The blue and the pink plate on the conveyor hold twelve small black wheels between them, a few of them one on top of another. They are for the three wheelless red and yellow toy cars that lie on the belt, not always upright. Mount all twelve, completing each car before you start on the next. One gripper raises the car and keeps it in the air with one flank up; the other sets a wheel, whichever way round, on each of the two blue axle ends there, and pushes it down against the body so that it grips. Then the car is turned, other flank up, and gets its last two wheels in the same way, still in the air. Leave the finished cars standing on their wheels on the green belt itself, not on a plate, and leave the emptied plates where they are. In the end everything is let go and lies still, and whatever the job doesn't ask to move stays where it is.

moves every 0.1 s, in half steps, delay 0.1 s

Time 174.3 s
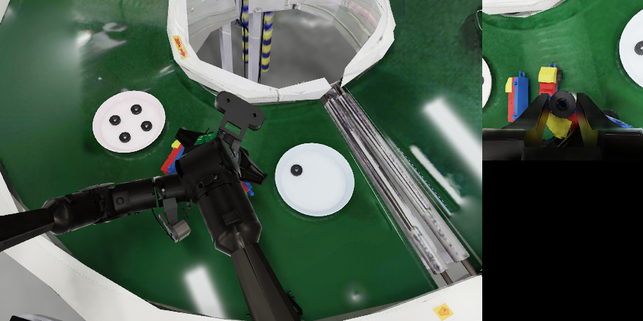C565 R487654325503587548413479544027 L495662317595515527518402489031

R501506498
R501506498
R501512498
R501518498
R500524500495498497490
R498528501495498497490
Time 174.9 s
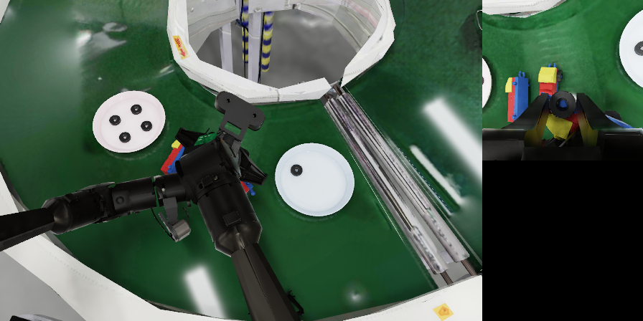C565 R487654325503587549413479544027 L495661317595514527517402489031

R498534501493500498490
R496540501493500496490
R496538501493498496490
R498534499493498496490 L501496498
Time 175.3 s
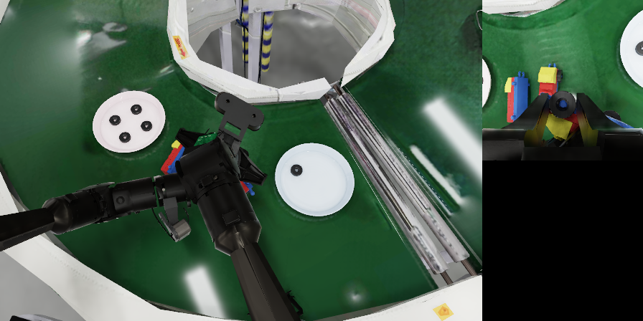C565 R486655326503587548412479543027 L495662317595516527519402490031

R498530499493500498490 L501494498
R498530499493500498490 L501492498
R499520496495500497490 L501492498
R503508495498500499490 L501492498
R503502495 L501492498
R505494495500500500490 L501492496
R505496495 L501492498
R505498495 L501494498
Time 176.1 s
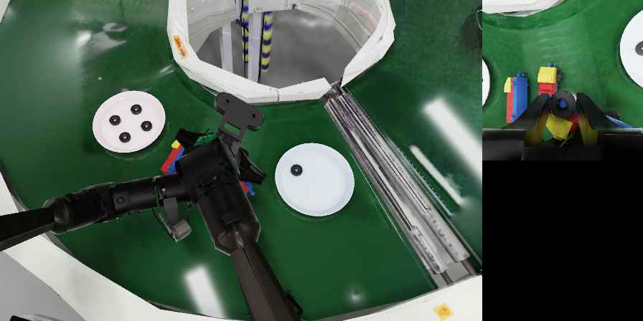C565 R486655326503587548412479543027 L495662317595515527519402489031

R503502495
R503504497
R503504497
R503504497
R501504498
R501506498
R501506498
R501506498
R501506498
R503506497
R501504498
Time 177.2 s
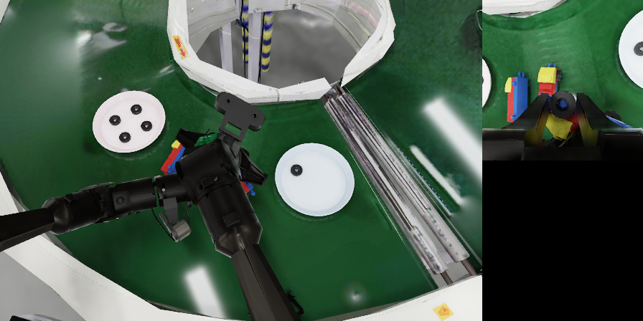C565 R487654325503587549412479543027 L495661316595514526518402489031

R502504499
R502504499
R498510501
R496516501496500499490
R496516501
R496516501
R496510499498500499514
R498502499498500501511
R501500498500500500509
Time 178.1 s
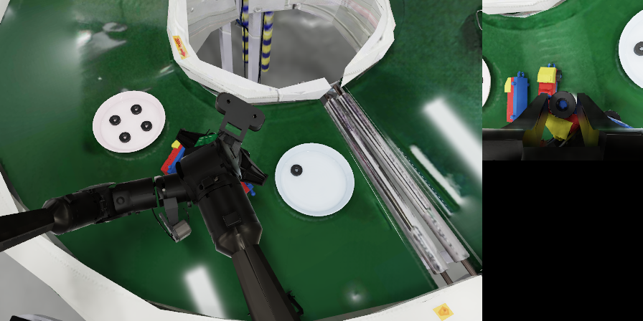C565 R487655325503587549412479543032 L496661316595514527518402488031

R503494497 L499506502
R503490495 L497510503
R505486495501502502500 L497508503
R503462481 L497508505
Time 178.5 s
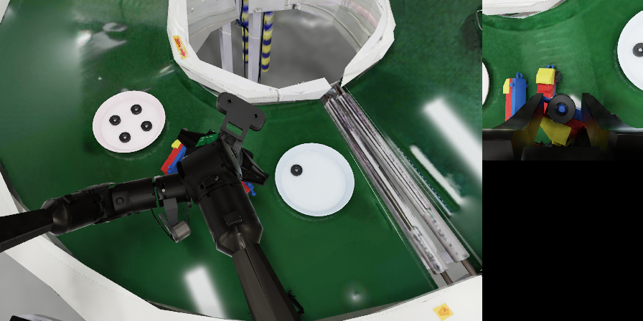C565 R487655326504587549412479543037 L496660316596513526517402487031

R502438468502500501500 L497510505
R543436469499492498500 L495512505
R580438476496482493500 L492518510497496503490
R616466501496464487500 L492520510495494505490
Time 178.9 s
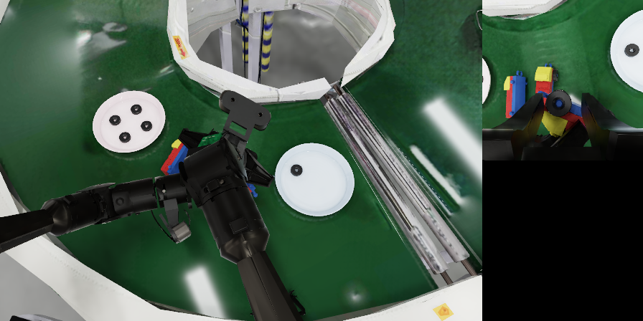C565 R491649322503587548411480542037 L497658315596511525515402486031

R636494520497452480500 L492520510495494505490
R616546536493430475500 L492522510493494506490
R588584548491414474500 L492524510493496506490
R561616554490404478500 L492526510493496506490
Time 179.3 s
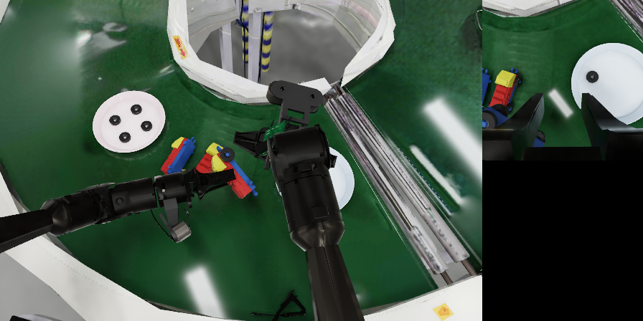C565 R514651324500590544402492516037 L497658315596511525515402486031

R548636553491402482500 L492526510493496506490
R539626545497412490500 L492526510493496506490
R533612538505424496500 L492526510493496506490
R513576525509452502500 L492526510493496506490
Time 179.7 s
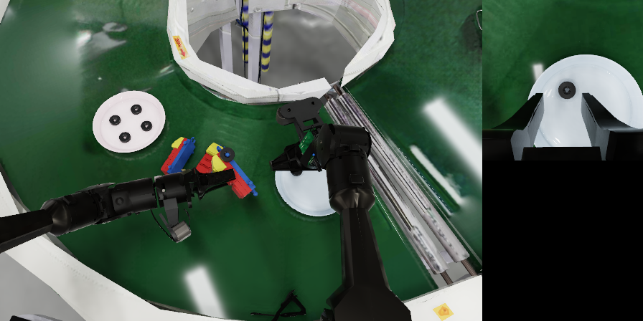C565 R527676330489594532407502463037 L497658315596511525515402486031

R496552516508476506500 L492526510493496506490
R480518503505490509500 L494524508493496506490
R473494499501496510500 L495522505495496505490
R475482499501498510500 L495516504
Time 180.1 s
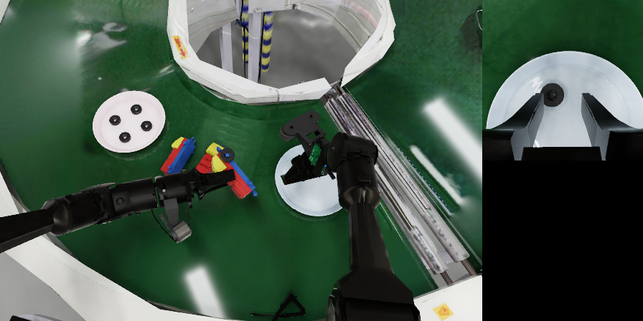C565 R531687331486594532414504449037 L496659315596512526516402487031

R475480499501500510500 L497512503
R475482499501500510500 L497512503
R475482499501500510500 L497512503
R475480499501500510500 L495512504
R475482499501500510500 L495512504
R475482499501500510500 L497512503
R475480499501500510500 L498510501
R475480499501500510500 L496510501
R475482499501500510500 L496510501
R475482499501500510500 L496510501
R475482499501500510500 L498510501
R475480499501500510500 L498510501
R475482499501500510500 L496508501
R477482500501500510500 L496510501
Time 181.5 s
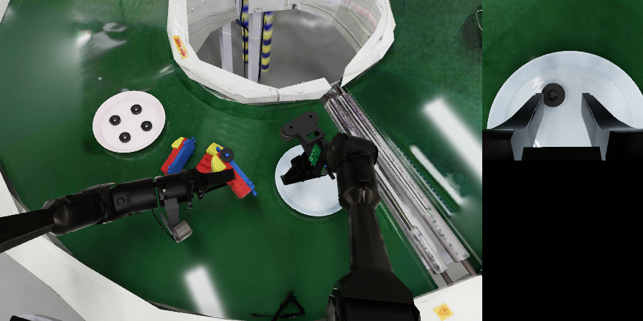C565 R531687331486594531414504448037 L496660316596513526516402488031

R479482500500500508500 L496510501
R479482500500500508500 L498510501
R480482501502500508500 L498510501
R482482501502500508500 L496510501
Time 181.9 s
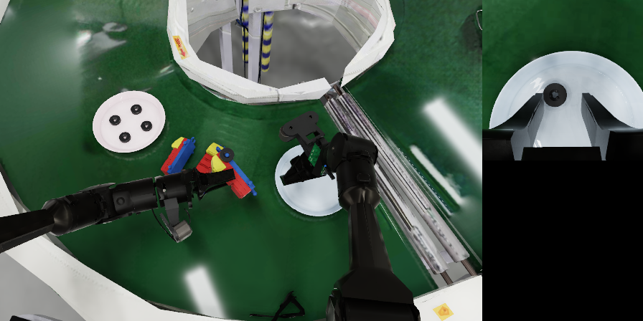C565 R530687331485594531414503448037 L496660316596513526516402488031

R482482501502500508500 L496508501
R482482501502500508500 L496508501
R482482501502500508500 L498510501
R482482501502500508500 L498510501
R484484500502500508500 L498508501
R488488501 L496508501
